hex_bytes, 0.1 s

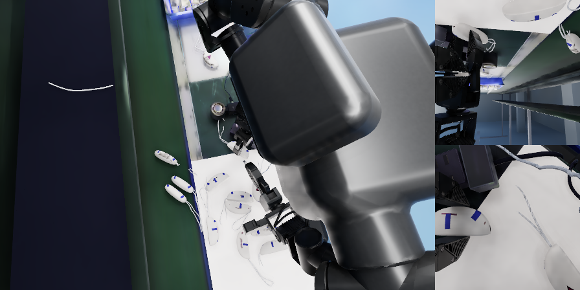R 96 1015 341, -9 99 -10, -65 -14 -75, 41. L 114 909 237, -45 18 87, -4 -98 18, 6. Camera 1040, 0 94 33, 100 0 0

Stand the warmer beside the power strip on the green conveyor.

8088757FC80F8007FDFFF800800800800800800FFF
